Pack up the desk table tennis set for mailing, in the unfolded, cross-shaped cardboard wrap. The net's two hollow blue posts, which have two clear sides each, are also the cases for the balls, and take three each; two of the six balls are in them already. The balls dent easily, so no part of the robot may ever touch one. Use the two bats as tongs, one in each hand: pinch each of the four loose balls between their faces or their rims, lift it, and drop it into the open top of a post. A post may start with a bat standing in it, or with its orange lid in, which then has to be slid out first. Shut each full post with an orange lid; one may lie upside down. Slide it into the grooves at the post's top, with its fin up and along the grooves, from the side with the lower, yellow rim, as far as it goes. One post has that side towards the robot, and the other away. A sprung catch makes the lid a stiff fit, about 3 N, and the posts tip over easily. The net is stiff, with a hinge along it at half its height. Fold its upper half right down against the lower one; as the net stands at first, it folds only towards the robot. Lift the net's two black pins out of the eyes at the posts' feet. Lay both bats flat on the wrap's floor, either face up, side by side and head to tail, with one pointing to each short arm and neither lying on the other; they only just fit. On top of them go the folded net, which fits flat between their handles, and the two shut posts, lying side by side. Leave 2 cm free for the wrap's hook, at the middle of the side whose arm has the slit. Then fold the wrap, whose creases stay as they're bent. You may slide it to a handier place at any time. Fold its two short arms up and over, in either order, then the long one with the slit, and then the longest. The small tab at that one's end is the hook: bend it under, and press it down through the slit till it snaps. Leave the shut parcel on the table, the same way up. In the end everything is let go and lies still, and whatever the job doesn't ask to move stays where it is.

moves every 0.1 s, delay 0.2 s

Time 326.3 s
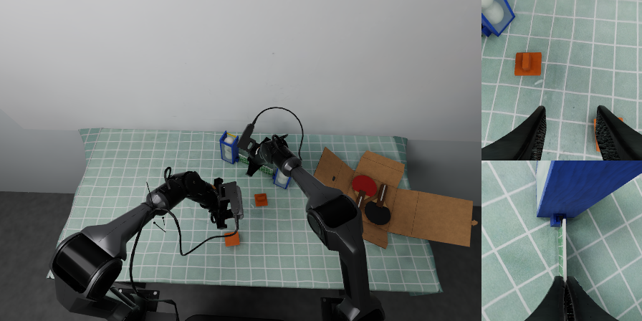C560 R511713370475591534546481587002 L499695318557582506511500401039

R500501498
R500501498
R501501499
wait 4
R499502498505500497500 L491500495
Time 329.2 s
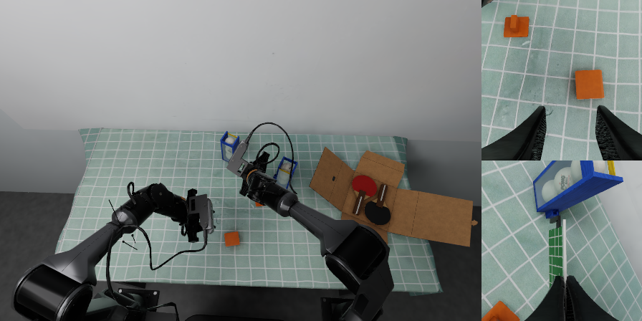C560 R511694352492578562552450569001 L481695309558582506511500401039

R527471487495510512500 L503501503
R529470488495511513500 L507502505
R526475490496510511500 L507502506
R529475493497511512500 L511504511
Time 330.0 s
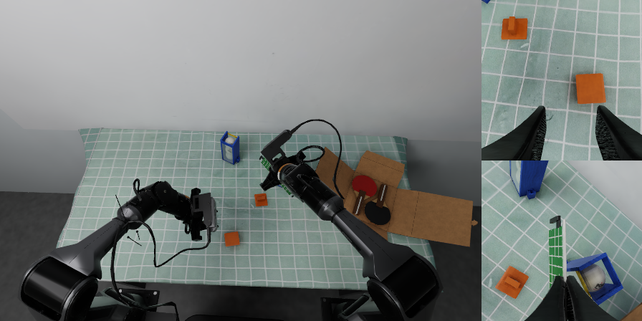C560 R528679345487582555578475557001 L484696311557582505510498401039

R533484499498511509500 L517506517
R536487500498512509500 L517506517
R539491501497512509500 L518506517
R538493501497512509500 L518506517
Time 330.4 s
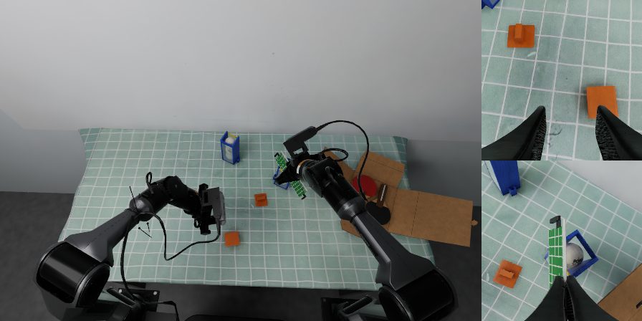C560 R539674344486584553588486546001 L489698315557582504511498401039

R539496501498512508500 L518506517
R540499501498513508500 L518507517
R542500502498513507500 L518507517
R542503502498513507500 L518507517501500500495
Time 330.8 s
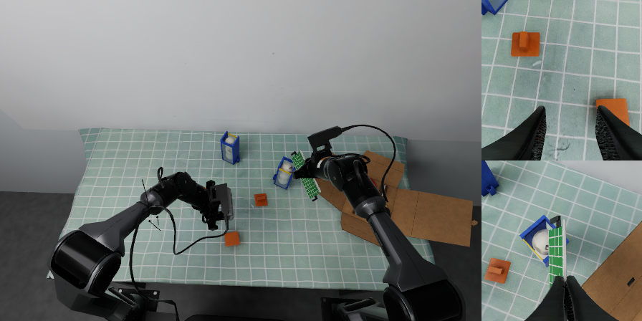C560 R551674344486585550594496533002 L494700319557582504511497401039

R542506501498512507500 L518507517501500500495
R543508501497512507500 L519507516
R530505500499508505500 L515505512
R529509501498509505500 L515504512
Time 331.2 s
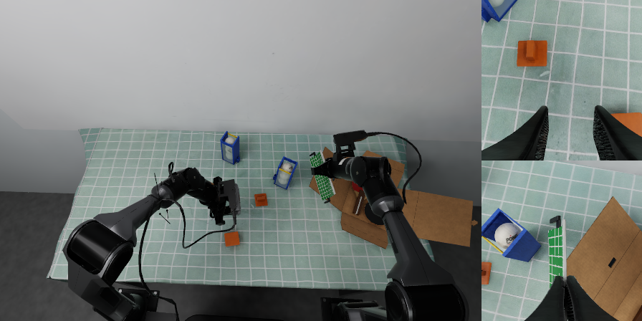C560 R565676345487586549598505518002 L498703323556582503510497401035

R533513501498510506500 L516505513
R540517501497512507500 L518507515
R530513501498508505500 L514506512
R530514500498508505500 L514506512
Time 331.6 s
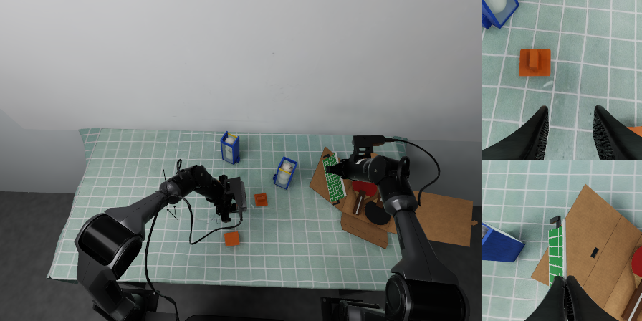C560 R576679344486587548599512507001 L502705325557582502510496401035

R533515500498509505500 L515506513
R540518499498512506500 L518507515
R529514499499509504500 L514506512
R529514499499509505500 L514506512503499500500
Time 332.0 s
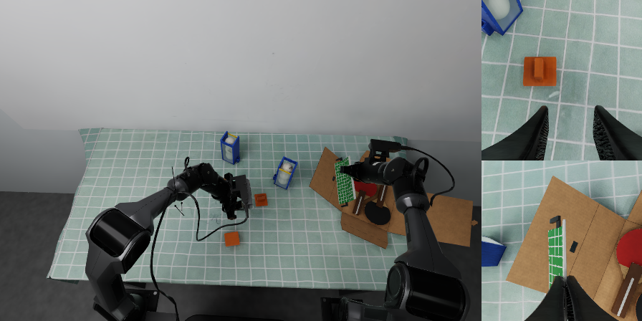C560 R586684344485587546598519496002 L506707328557582502510496401035

R533515500500510505500 L515507513503499500500
R541518500499512506500 L518508514
R531514500500509504500 L515505512
R531513500500509504500 L515505511
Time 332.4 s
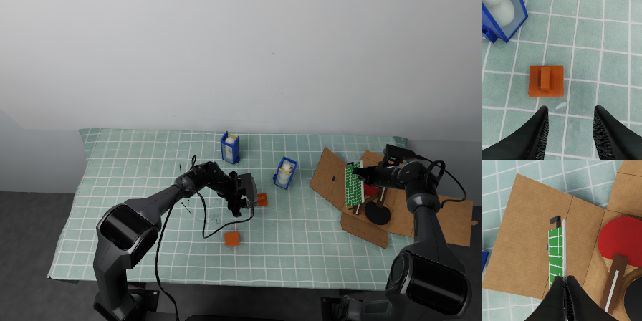C560 R596689343485588546596525485002 L510709331557582503510496401035

R534513500501510505500 L515506512
R542516500501512506500 L517508514
R532511501501509504500 L513507511
R530510500502508503500 L512506509503500500500
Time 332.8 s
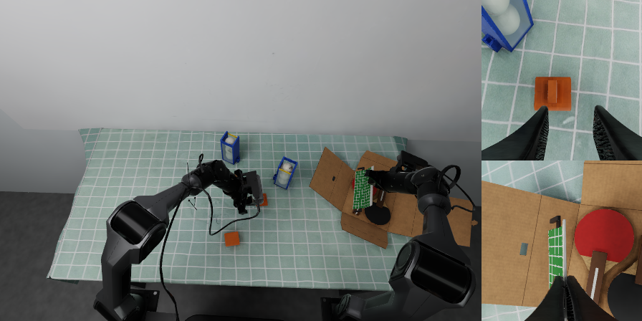C560 R606695342483587546591531474002 L514711333557582503511496401035

R529510499502508503500 L512505508
R531512499502508503500 L512504509503500500500
R528511499502507503500 L512503509
R523507500502506501500 L510503508
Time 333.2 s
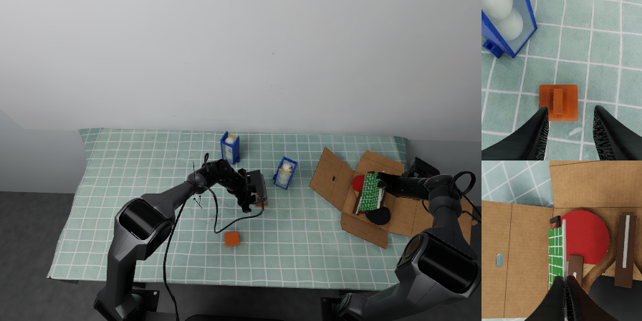C560 R615699340482587547587536465002 L517713335557582504511497401035

R516507501502504500500 L508503507
R512508502502503499500 L507502506
R510508502 L507502506
R509509501 L507502505
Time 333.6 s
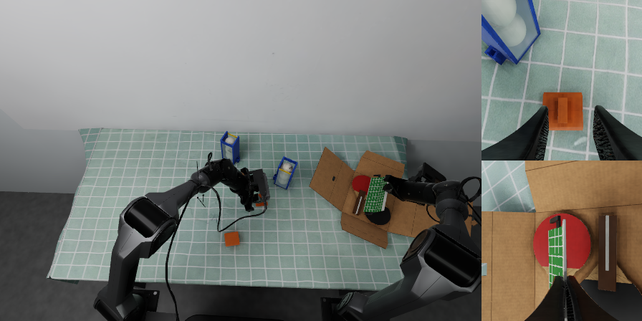C560 R620703340482586548583540461002 L519714336557582504511497401035

R508509500 L507502505
R507510499 L507502505
R507510499500502499500 L507502505
R507507499 L506501504
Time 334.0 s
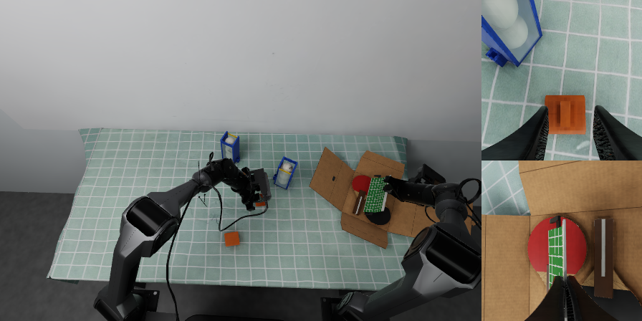C560 R621705340482585549583540461002 L520715337557582504511497401035

R506504499 L505501503
R505502499 L504501503
R505501500 L504501503
R505501500 L504501503
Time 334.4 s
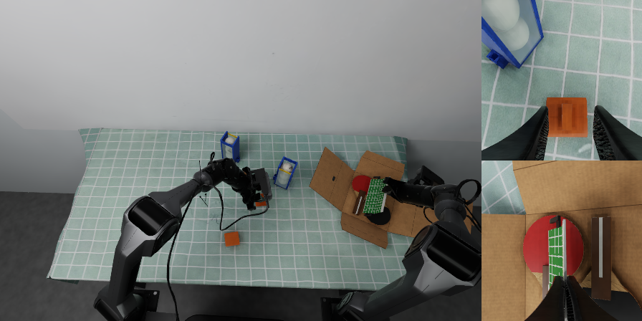C560 R622707340482585549583540461002 L520715338557582504511497401035

R505501499 L504500503
R504501499 L502500502
R503501499
hold
hold
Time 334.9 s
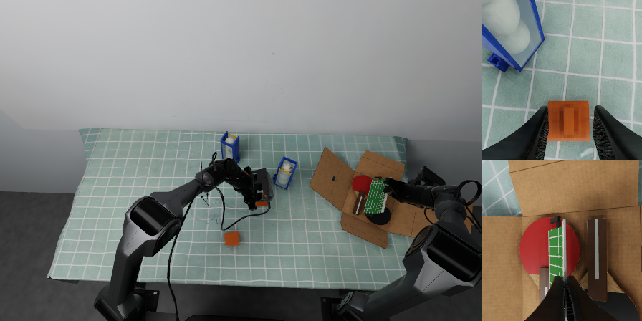C560 R623708340483585549583539460002 L521715338557582505511499401035

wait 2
R502506500503500506500 L500509500
R504513501505500511500 L500518501500501499500
R503518501504500509500 L500522501
R500519501501500504500 L500523499
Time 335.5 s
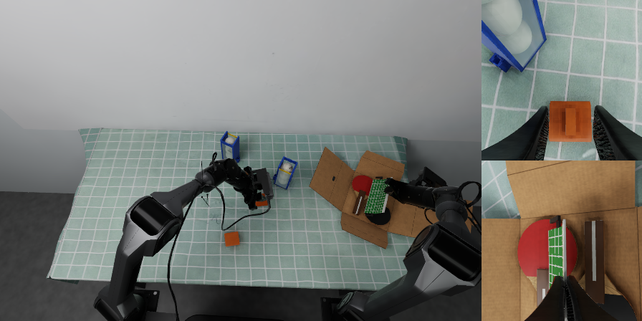C560 R624709340483584551582541460001 L521716339557582506511499401035

R497512502496499493500 L499521498
R497508502493499485500 L499519498
R496504503490500479500 L498513498
R496500502490500476500 L498508498
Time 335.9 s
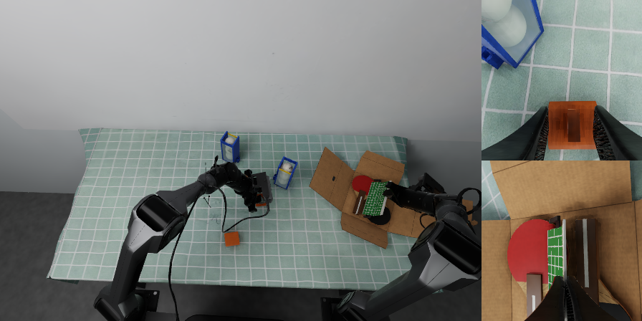C560 R625715340481584551580543459002 L522722339558582506510500400035

R497498502490500476500 L498504498
R498498502490500476500 L499502498
R498499503490500476500 L498502498499500500465
R498499503491501475500 L498503498499500500465
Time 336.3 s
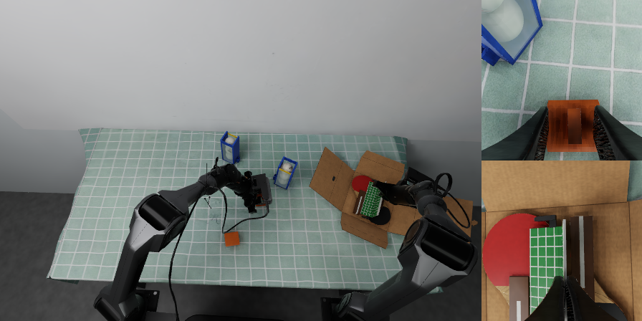C560 R623717340502592539588517456001 L522724339558581506510500400035

R498499503491501475500 L499502498499500500479
R498499504491501475500 L499502498499500500491
R498500504491500476500 L499502498499500500491
R498504502490501476500 L499502499500500501491
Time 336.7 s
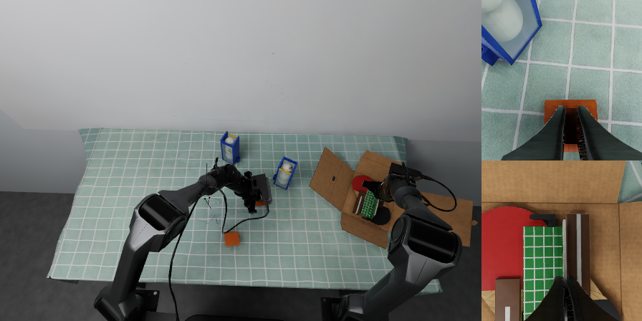C560 R622718341526593527589488456001 L522725339558581506510500400009

R499503502490501475500 L499502499
R499502502490502475500 L499502499
R500502502491502478500 L498501499
R500502501492502481500 L498501499
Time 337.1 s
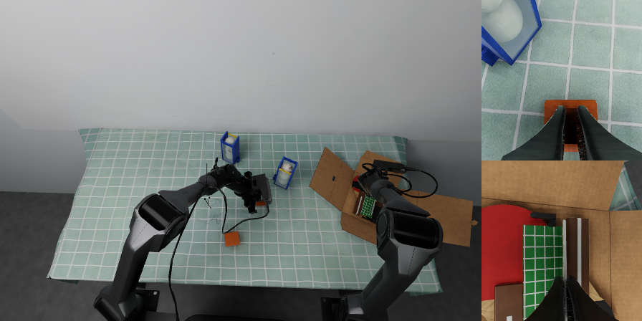C560 R620719342549585518583461460002 L522725339558581506510500400009

R501502501495501488500 L499501499
R502501500498501493500
R500500494499501497526
R496500489500501498526
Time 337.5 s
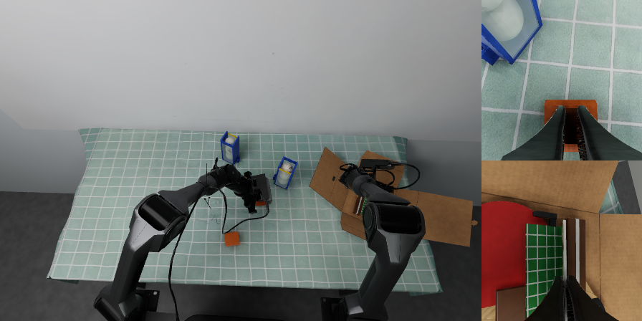C560 R619720342563577511575444464002 L522725339558581506511500401009

R496500490499501499518
R497497496503500504500
R497493502507500509500
R496493503510500514500
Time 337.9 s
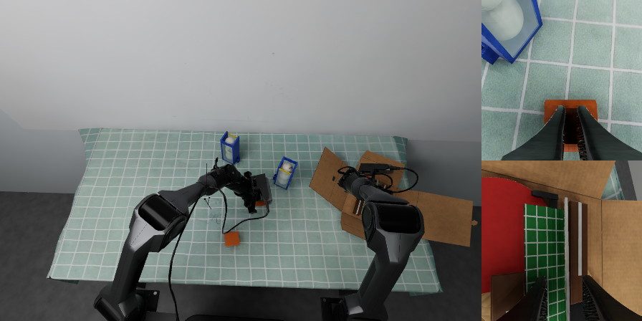C560 R619722339563577509575444465026 L522725339558581506511500401009

R498494503511500518500
R498494503511500519506
R497494504511499520506
R496494504511499520500
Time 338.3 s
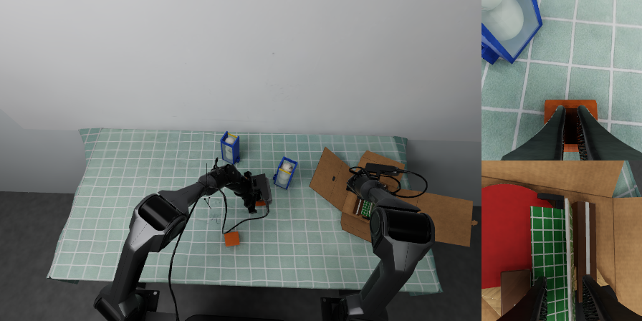C560 R618721340550585516582460459027 L522725339558581506511500401010

R495494504512499521500
R495495505512499521500
R495495505512499520500
R495497506512499520500
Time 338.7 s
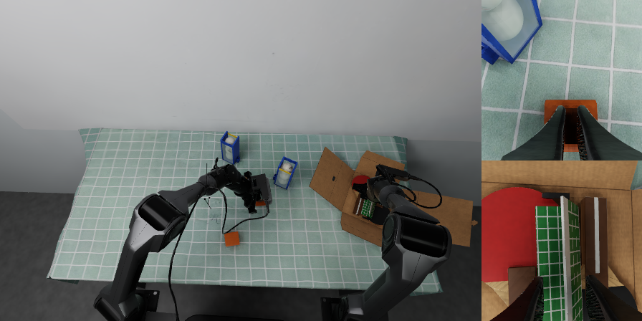C560 R617721339529593525588485455032 L522725339558581506511500401009

R494498506512499519500
R495500505509498513500
R496503504506499508500
R497506503503499504500
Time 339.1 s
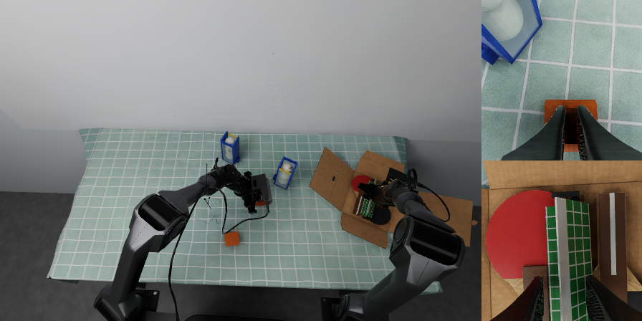C560 R615722340507593537588511455032 L522725339558581506511500401009

R498508501
R499506501
R500504500
R500503500
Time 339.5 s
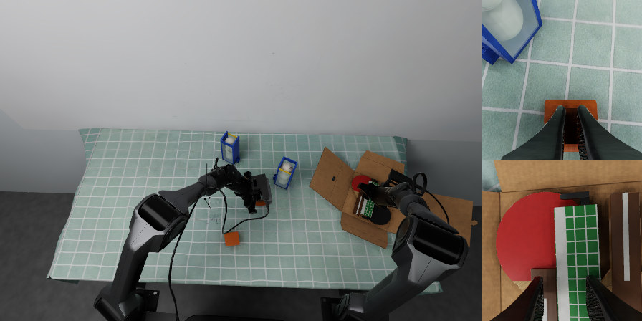C560 R614723342502591541588518456032 L522725339558581506511500401009

R500503499
R500503499
R500503499
R500502499
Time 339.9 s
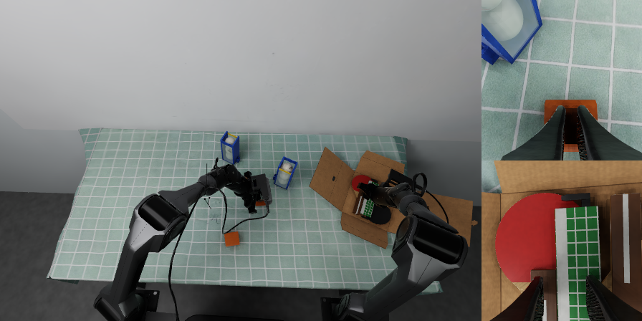C560 R614723342502591541588518456032 L522725339558581506510500401009

R500502499
R500502499
R499502499
R500502499
R500502499
R499502499
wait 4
R499488499 L499484501499498500491
R499474499 L498468501499497500491
R494467498499496500500 L496458506498489500491
R490460499500492498500 L497450511497482498491
R483467499500485494500 L498448516497476497491
R476476499500480492500 L497449518497474496491
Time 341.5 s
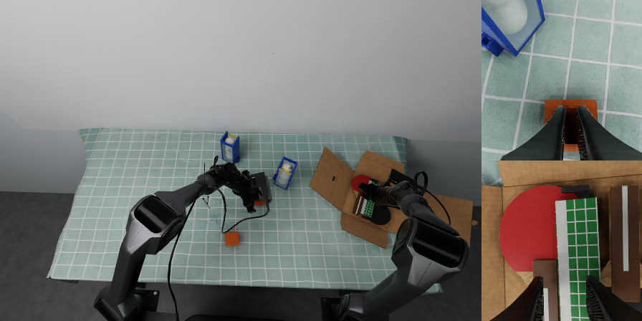C560 R613720340500593538588518456032 L519720339554584507516498401010

R471484496499477490500 L496450517497474496491
R470487492498475490500 L496450517498473495491
R471487489498475489500 L495451516498473495491
R473486489498475488500 L494451515499473495491
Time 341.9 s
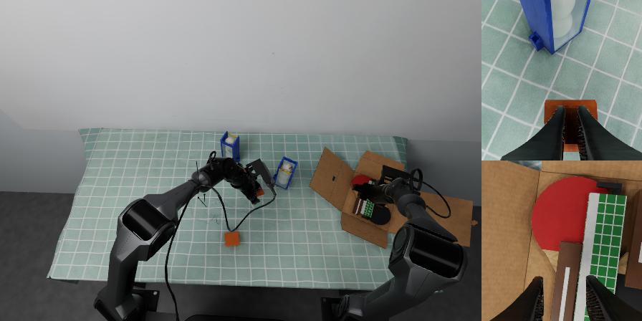C560 R606716338499594535596511473032 L517710343550585517542494409010

R474485488499475488500 L494451515500474494491
R475485488499476487500 L494452513500474494491
R475485488499476487500 L494452512500474493491
R476485489499476487500 L493453511500474493491
